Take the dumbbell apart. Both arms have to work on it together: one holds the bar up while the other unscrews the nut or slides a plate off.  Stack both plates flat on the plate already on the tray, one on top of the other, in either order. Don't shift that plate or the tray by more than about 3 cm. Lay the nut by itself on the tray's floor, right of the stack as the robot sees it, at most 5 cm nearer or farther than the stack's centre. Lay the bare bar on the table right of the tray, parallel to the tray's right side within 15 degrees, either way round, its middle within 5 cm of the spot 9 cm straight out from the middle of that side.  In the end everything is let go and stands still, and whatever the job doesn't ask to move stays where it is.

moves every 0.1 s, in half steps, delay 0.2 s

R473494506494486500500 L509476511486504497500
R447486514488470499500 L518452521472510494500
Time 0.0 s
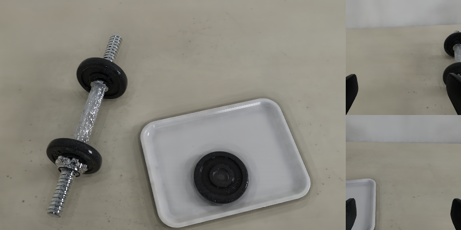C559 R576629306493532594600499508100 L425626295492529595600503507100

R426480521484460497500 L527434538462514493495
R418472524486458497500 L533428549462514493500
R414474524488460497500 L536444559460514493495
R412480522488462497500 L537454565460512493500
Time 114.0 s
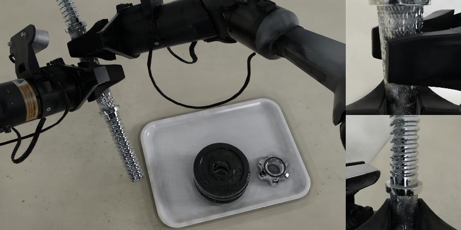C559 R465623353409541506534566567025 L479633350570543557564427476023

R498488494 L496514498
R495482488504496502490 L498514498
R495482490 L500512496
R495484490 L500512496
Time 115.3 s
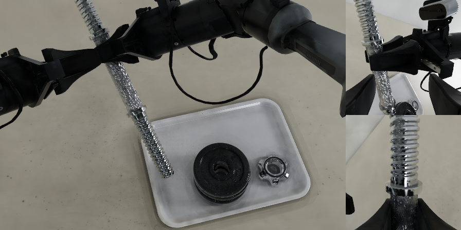C559 R475631356415552504541561568025 L470615343574532559559426467060

R583456520497520486490 L483578487479494512500
R585456522501520486490 L485576489481494513500
R588464525499524484490 L485574489481494513500
R591470523499526482490 L484564493483494513500
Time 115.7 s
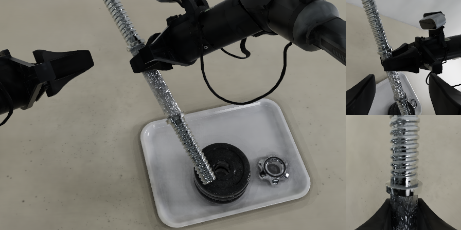C559 R489636355425566505554556563025 L469615342574533559559426467060

R591472523499526482490 L488548497487496509500
R591472523501526482490 L492528499494498506500
R592472525503526482490 L498512500
R593472523505528482490 L498504502
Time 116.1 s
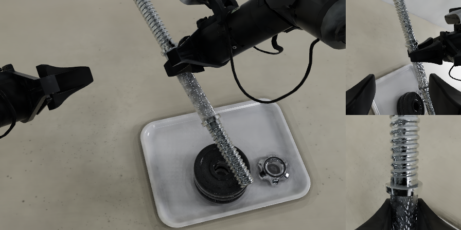C559 R503639355437577508566548558025 L467622340571540558563427473060

R595472523505528482490
R595474521505528482490
R595474523507528482490
R597474521509528481490
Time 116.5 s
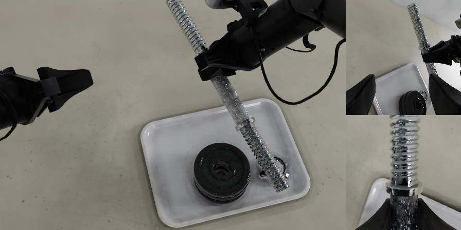C559 R517640354449585512576538553025 L467624340571541557563427475060

R597474519509528481490
R599474517510528479490
R599474517512530479490
R601474517512528479490
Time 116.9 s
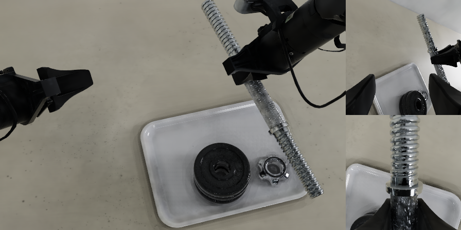C559 R531641353462591515584528546025 L467624340571541557563427474060

R601476517514528479490
R599480519514526479490
R597484519513524481490
R591492523513522483490
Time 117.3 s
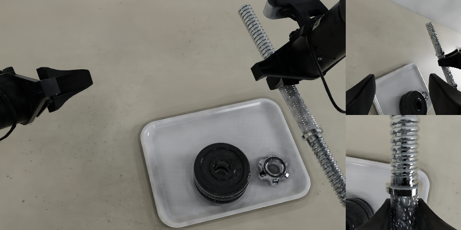C559 R545642350477596517591516538025 L467624340571541558563427474060

R588498527511520483490
R582508530511518485490
R580516534509514487490
R574532536507512488490
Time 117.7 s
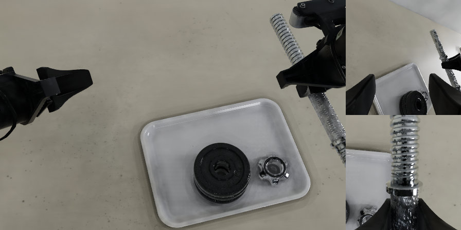C559 R557644348488598517595507531025 L467624340571541558563427474060

R572546533503508490490
R568556529499506492490
R568560525498504494490
R563560523498504494490
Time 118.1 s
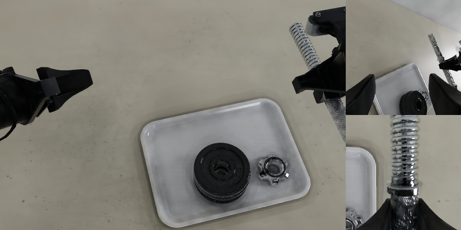C559 R565651349493599514596503527025 L467624340571541558563427474060

R559560520498504494490
R545558521500504496490
R535558521502504496490
R527544518504504496490
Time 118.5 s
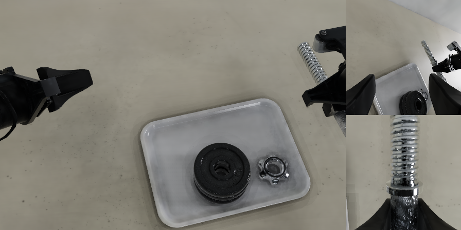C559 R572663349495600508596503527025 L467624340571541557563427474060

R521532518506506498490
R519518517506506498490
R519512519508506499490
R519508515506506498490
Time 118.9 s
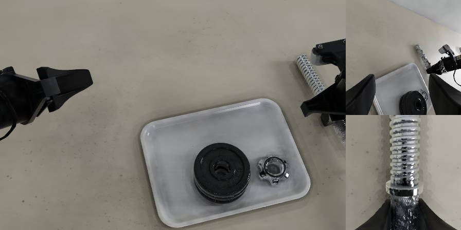C559 R573671349495600506596503527025 L467624340571541558563427474060

R519508513504504498490
R519508511504504498490
R519506509504504498490
R519506509504506498521
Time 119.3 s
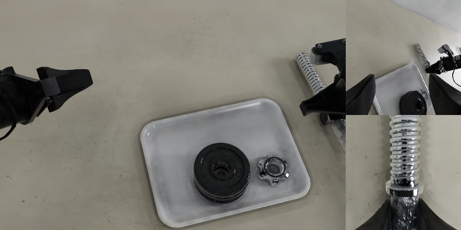C559 R573671350495600508596502527025 L467624340571541558563427474060

R519506509502506498521
R520508507502506498515
R518516501
R512518497
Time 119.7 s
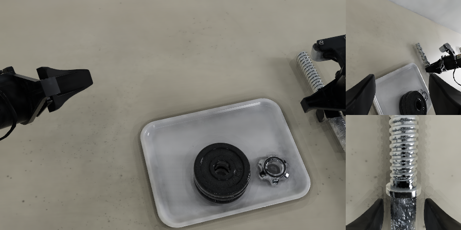C559 R574670352495599510596502527043 L467624340571541558563427474060

R506518494
R503514492
R502480494502500500507
R502446496510500501507
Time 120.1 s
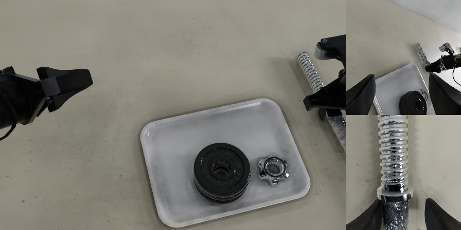C559 R575671353496599511597501525044 L467624340571541558563427474060

R502422498514500503500
R500430498512498503500
R498440494508498503508
R495448490506498504508
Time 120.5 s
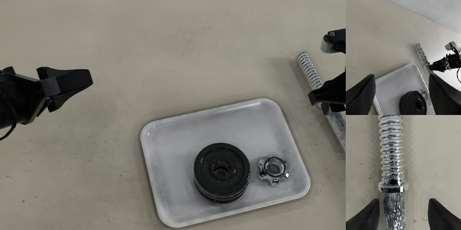C559 R576664353496598517597500525051 L467624340571541558563427474060

R495452490506498504505
R495458492
R494464494504498502500
R494470494
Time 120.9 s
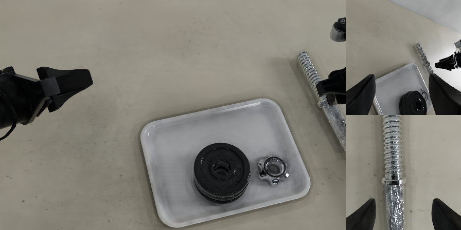C559 R576656353495598522597500525059 L467624340571541557563427474060

R494470496504500502500
R494472496
R496472496504500504500
R496472496
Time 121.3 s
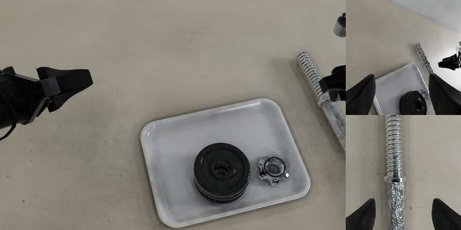C559 R576652353494597523597500525059 L467624340571541557563427474060

R496478496
R494484496
R494486498
R494486500
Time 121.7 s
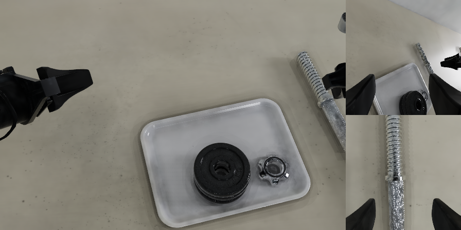C559 R576650353494597524597500524059 L467624340571541557563427474060

R494486500
R494486500
R496490500
R496494500
hold
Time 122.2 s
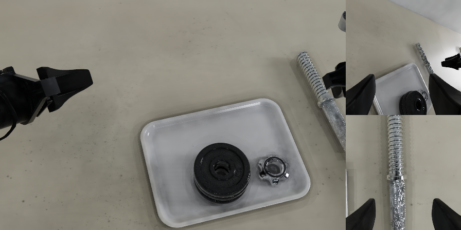C559 R576649352493597524597501525059 L467624340571541557563427474060

hold
hold
hold
hold
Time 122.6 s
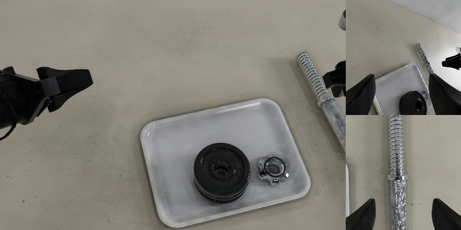C559 R576648352493597524597501525059 L467624340571541557563427474060

hold
hold
hold
hold
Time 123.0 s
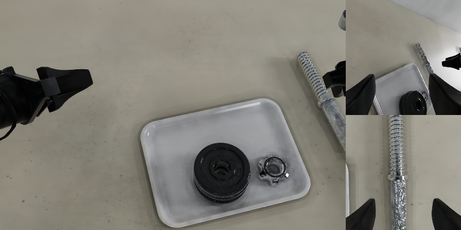C559 R576648352493597524597501525059 L467624340571541557563427474060

hold
hold
hold
hold
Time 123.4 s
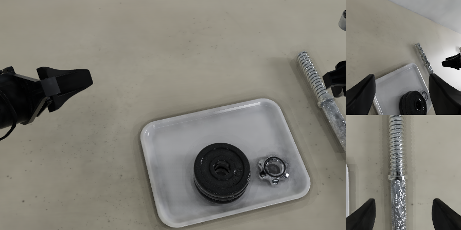C559 R576648352493597524597501525059 L467624340571541557563427474060

hold
hold
hold
hold
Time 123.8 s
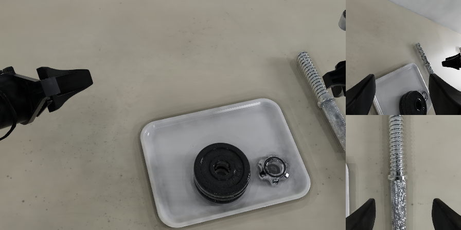C559 R576648352493597524597501525059 L467624340571541557563427474060

done
